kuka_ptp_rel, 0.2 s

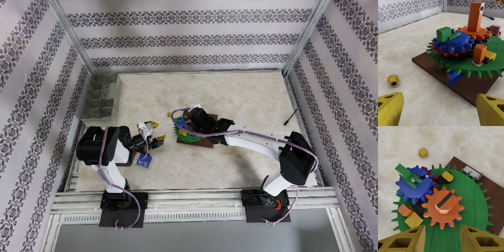R joints 54 90 64 -24 19 20, 294 -4 156, 62 30 -72, 43 -90 0, 30. L joints 0 102 13 72 54 15, 300 156 86, 53 -83 -18, -85 -53 -3, 65. Camera -177 22 957, 50 0 -87, -2 -100 -1

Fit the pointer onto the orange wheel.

R: PTP_REL {A1 -0.08, A2 0.06, A3 0.12, A4 -0.02, A5 -0.05, A6 -0.07}
R: GRIP(28.6)
